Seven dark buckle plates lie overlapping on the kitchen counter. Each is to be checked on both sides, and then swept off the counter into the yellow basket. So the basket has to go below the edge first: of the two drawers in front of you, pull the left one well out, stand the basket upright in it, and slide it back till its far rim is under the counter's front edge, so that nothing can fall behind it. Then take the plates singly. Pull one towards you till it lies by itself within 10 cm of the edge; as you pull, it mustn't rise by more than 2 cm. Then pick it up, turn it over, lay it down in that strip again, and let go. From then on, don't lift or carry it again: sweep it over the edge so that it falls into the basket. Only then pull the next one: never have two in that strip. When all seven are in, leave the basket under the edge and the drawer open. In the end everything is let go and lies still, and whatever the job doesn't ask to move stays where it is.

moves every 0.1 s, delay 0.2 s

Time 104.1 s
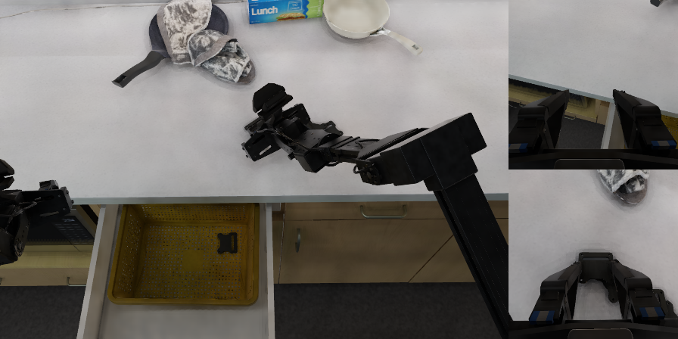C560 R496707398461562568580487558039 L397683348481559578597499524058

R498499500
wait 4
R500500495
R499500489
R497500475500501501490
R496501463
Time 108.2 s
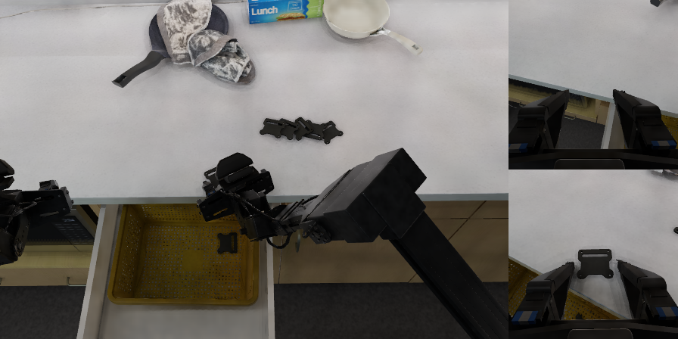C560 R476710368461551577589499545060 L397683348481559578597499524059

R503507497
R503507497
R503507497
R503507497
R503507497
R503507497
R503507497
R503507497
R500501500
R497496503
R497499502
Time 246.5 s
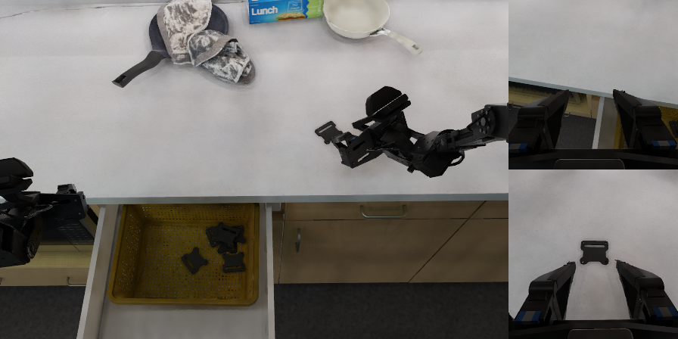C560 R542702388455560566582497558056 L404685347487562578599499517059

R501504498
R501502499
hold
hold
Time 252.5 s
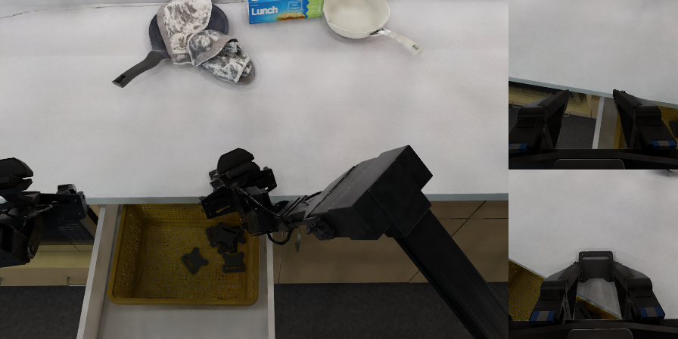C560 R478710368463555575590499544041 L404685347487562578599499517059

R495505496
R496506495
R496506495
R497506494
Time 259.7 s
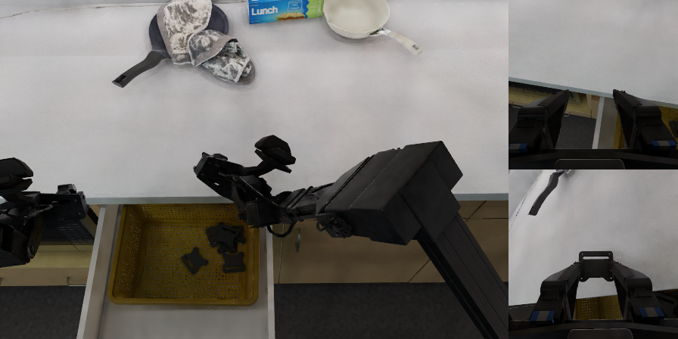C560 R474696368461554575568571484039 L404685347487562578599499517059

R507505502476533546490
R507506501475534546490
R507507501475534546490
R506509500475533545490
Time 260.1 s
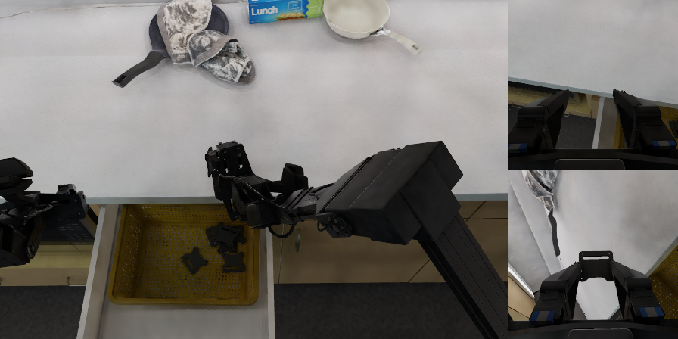C560 R475695368460553575500581442039 L404685347487562578599499517059

R506510499475533545490
R506512498474533545490
R504520496484522533490
R503527495494511521490
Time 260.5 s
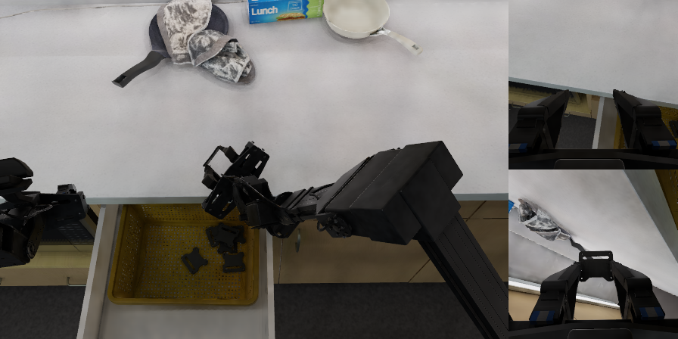C560 R476694369460552575432538437039 L404685347487562578599499517059

R503533495500507515490
R503534496502506514490
R502533496502505511490
R503531496502504508490
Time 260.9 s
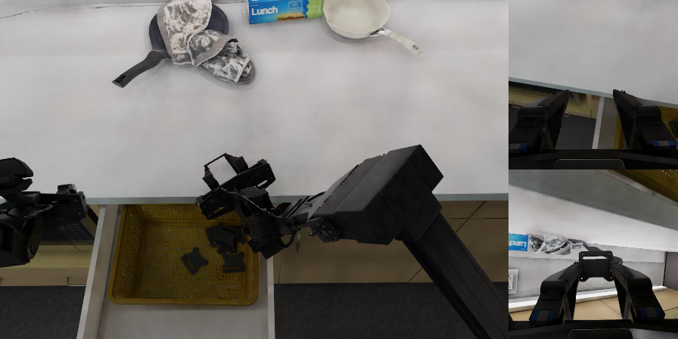C560 R476699369458545578414508449039 L404685347487562578599499517059

R502528496501502504490
R503525497
R503519497499500499522
R504515498499500498522
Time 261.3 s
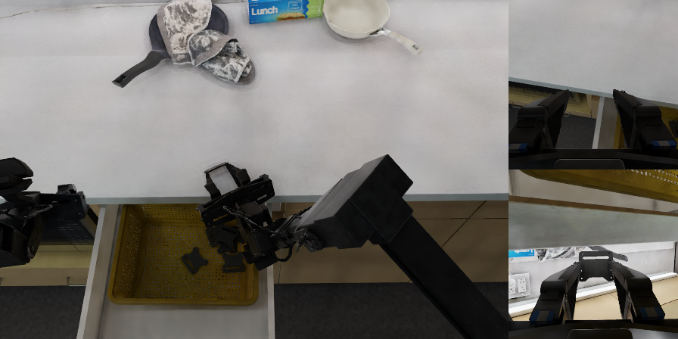C560 R476705368457538582412500453039 L404685347487562578599499517059

R504514497499500498516
R504513497
R504514497
R504513497
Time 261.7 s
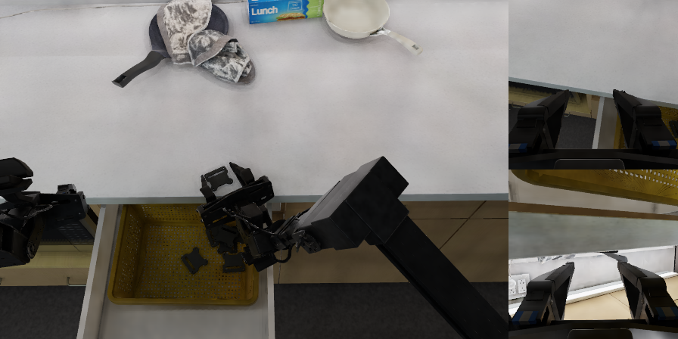C560 R476706368456538582412499453059 L404685347487562578599499517059

R504510498
R505498494
R506489489499499499500
R506482489499497494500
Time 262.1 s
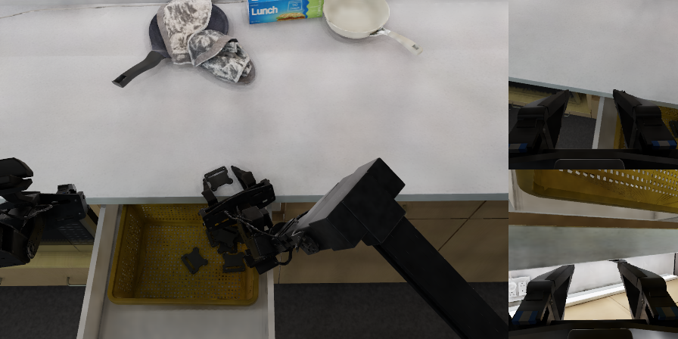C560 R477709368457539581412500453059 L404685347487562578599499517059

R502475493499495490500
R500475496498494487500
R501476497497494486500
R501479497497495487500
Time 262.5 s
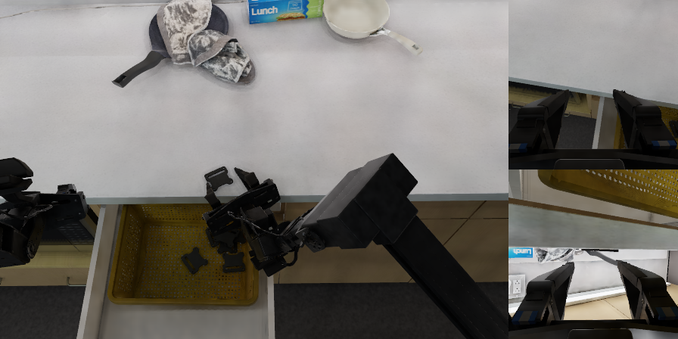C560 R479705364458544579414507450059 L404685347487562578599499517059

R502482498497495488500
R502487500508485475500
R502491500518474461500
R503493501523469454500
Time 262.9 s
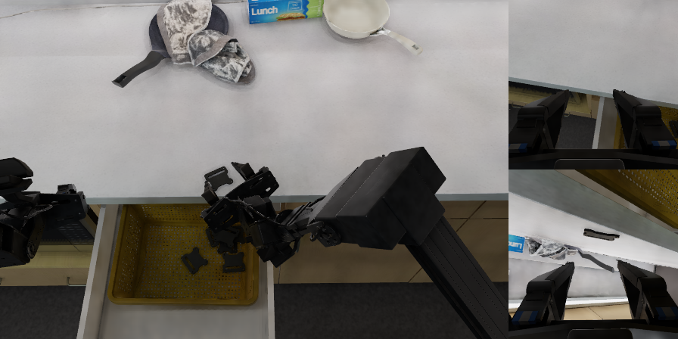C560 R478700363460553575422523442059 L404685347487562578599499517059

R504494502524468453500
R503493503525467453500
R504493503525467452500
R503493503525466452500
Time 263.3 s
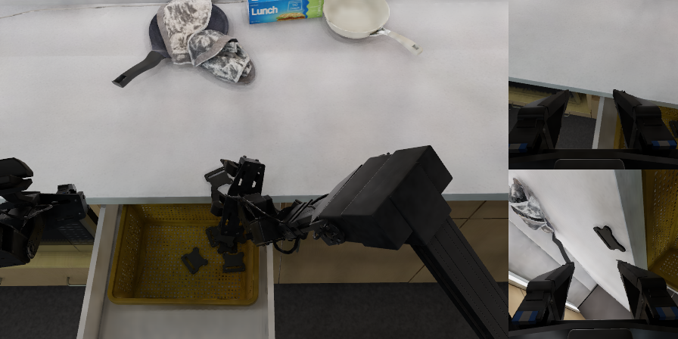C560 R478700363461554574476572435059 L404685347487562578599499517059

R503493503525466452500
R503493503525467452500
R502492503525467452500
R501491504525467453500
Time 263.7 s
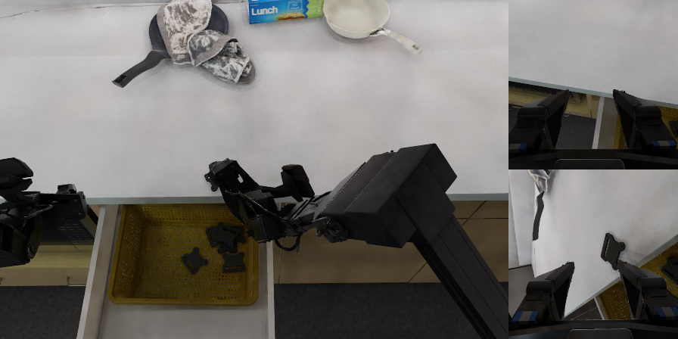C560 R478700362461555574550580467059 L404685347487562578599499517059

R500491504525466453500
R499490504526466453500
R498489504526466454500
R496488504517479472500
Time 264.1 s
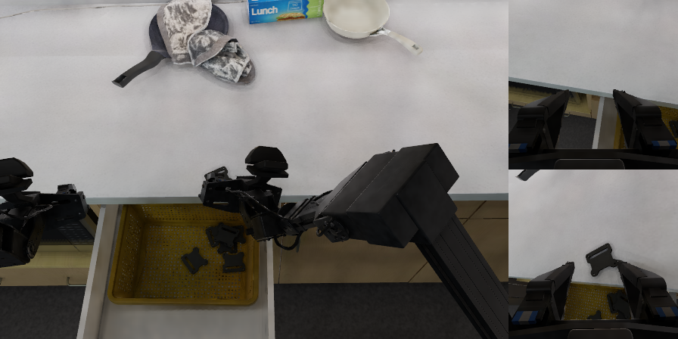C560 R479701362463555575592535520059 L404685347487562578599499517059

R495488504507492490500
R495488504
R496488504
R496488504
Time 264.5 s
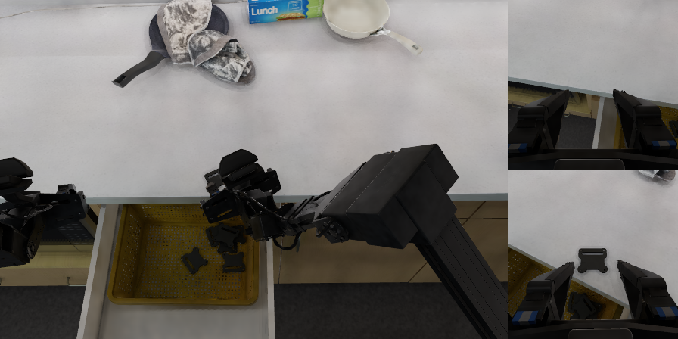C560 R479701362463555575589498545059 L404685347487562578599499517059

R496488504
R497491503
R499495502
R499498501
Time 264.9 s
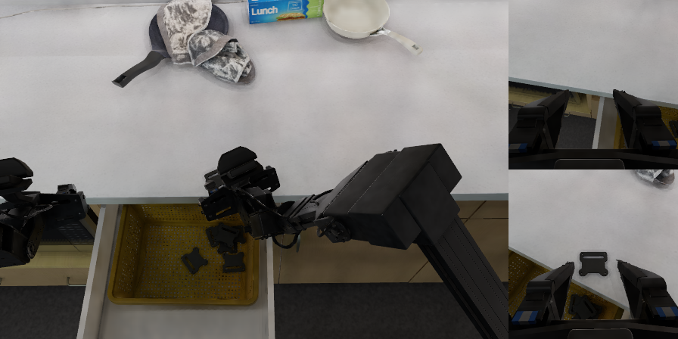C560 R479699363462554575589499545059 L404685347487562578599499517059

hold
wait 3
R499503506499503499492
R498506512497506499492
R496513522493511498474
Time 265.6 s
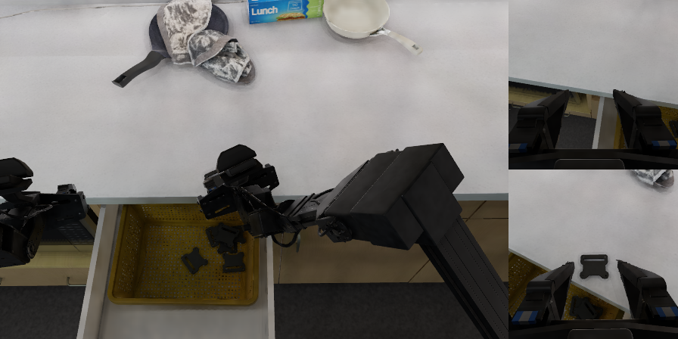C560 R478698364462554576589499545058 L404685347487562578599499517059

R497524528489516497478
R497530530487518497469
R498531530487520498480
R500529519490515500487
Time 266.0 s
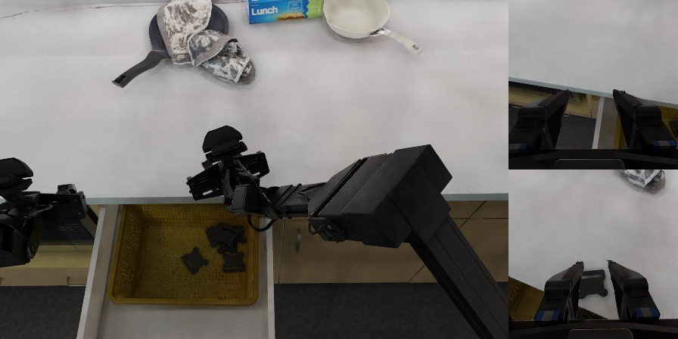C560 R475699373474559577594497534029 L404685347487562578599499517059

R502529509493510501500
R505526503496505501500
R506523501498502500500
R506518496
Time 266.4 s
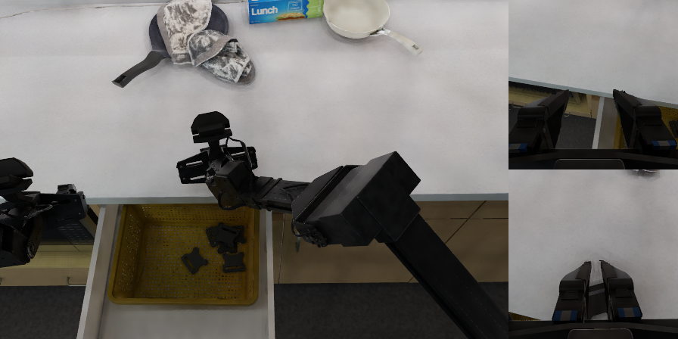C560 R473705379485566574598499521012 L404685347487562578599499517059

R505515492
R503513479
R501513467
R496510459499499497500
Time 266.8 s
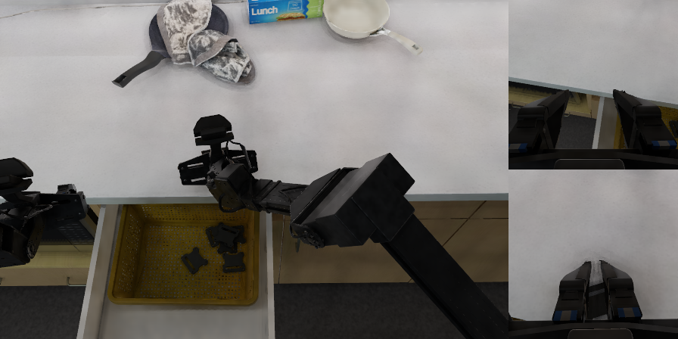C560 R474708379485566574598501519012 L404685347487562578599499517059

R492505457
R492505457
R493505457
R495501461
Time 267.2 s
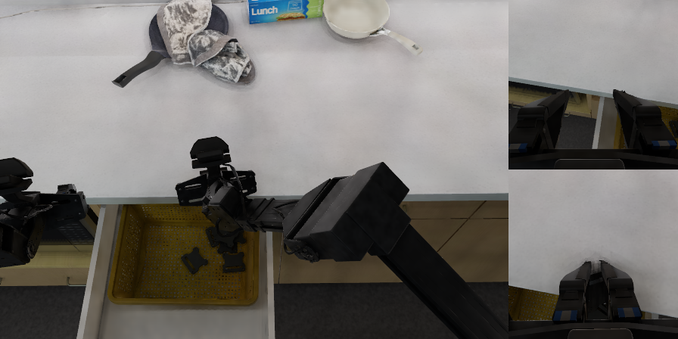C560 R473710367487566574598500518012 L404685347487562578599499517059

R495498463
R498489475
R501480488
R503471491499500500518
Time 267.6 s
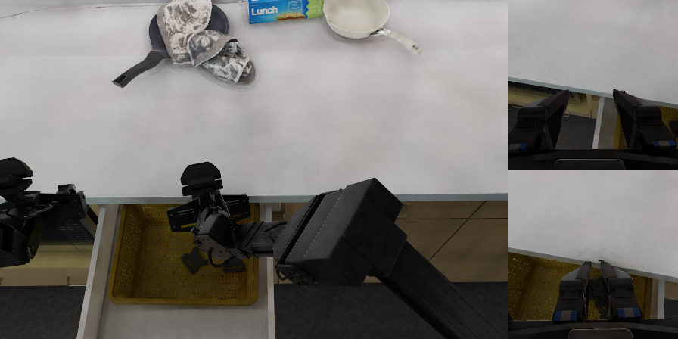C560 R470709355486567573598499519012 L404685347487562578599499517059

R504467488499500500518
R505462483500500499533
R502459478500500499524
R501468481500500499522
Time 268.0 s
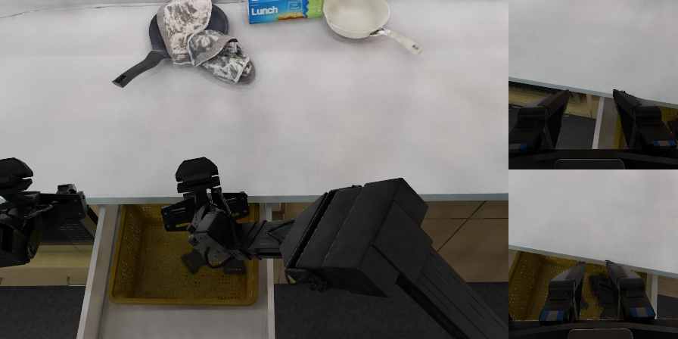C560 R470698352486567573598500519033 L404685347487562578599499517059

R502478485499500499511
R504491492499500499506
R505499496
R504503497
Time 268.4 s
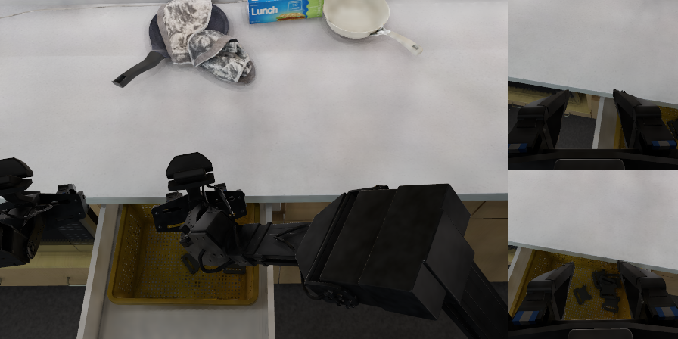C560 R469687346486567573598500519059 L404685347487562578599499517059

R503503497
R503503498
R503504498
R503502498
R502502499
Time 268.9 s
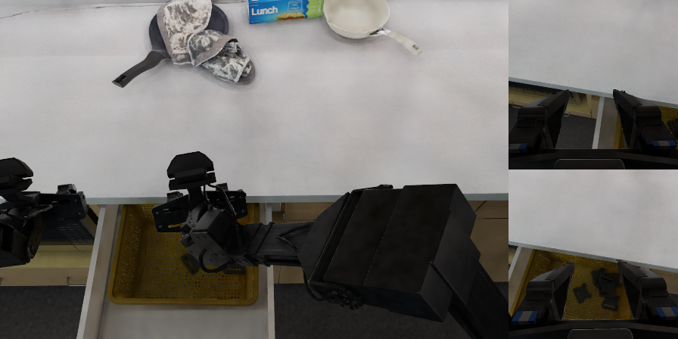C560 R470686346486567573598500519060 L404685347487562578599499517059

hold
hold
hold
hold
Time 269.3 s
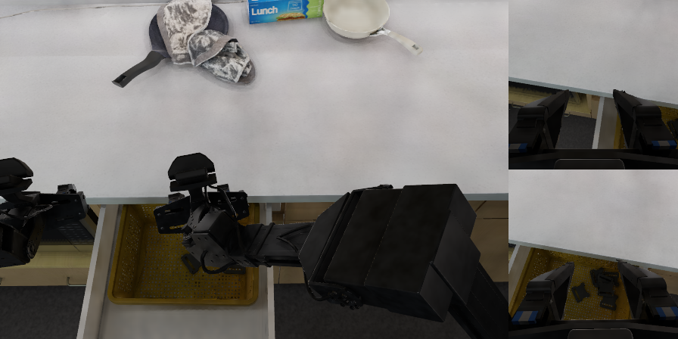C560 R470687346486567573598499519060 L404685347487562578599499517059

hold
hold
hold
hold
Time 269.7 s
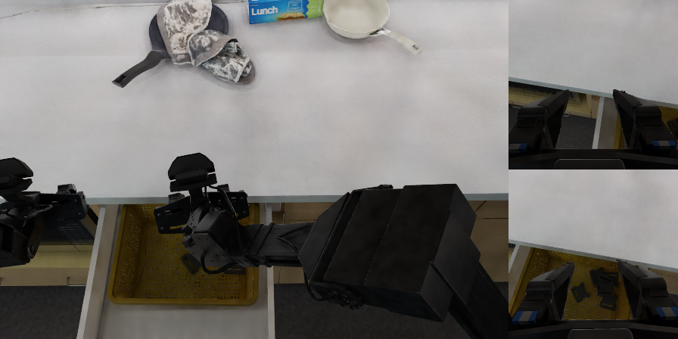C560 R470687346486567573598499519060 L404685347487562578599499517059

hold
hold
hold
hold
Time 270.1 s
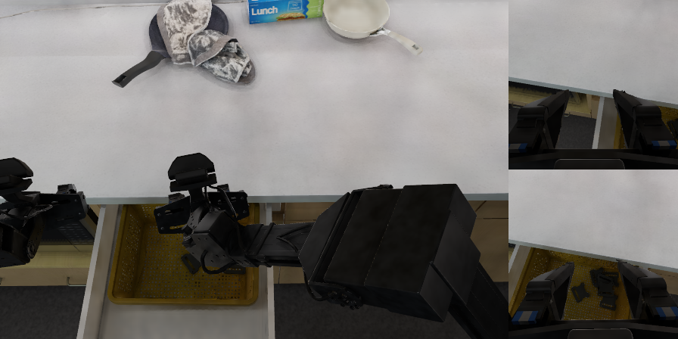C560 R470687346486567573598499519060 L404685347487562578599499517059

hold
hold
hold
hold
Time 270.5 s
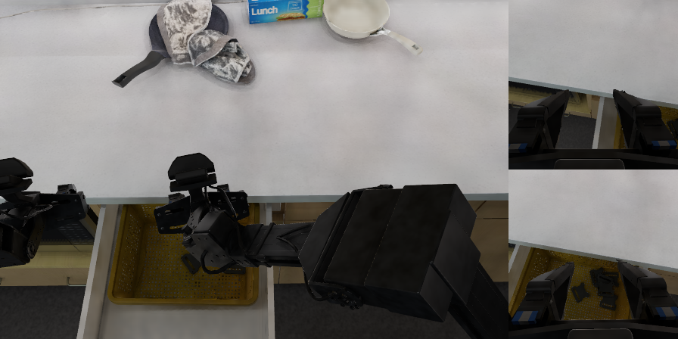C560 R470687346486567573598499519060 L404685347487562578599499517059

done
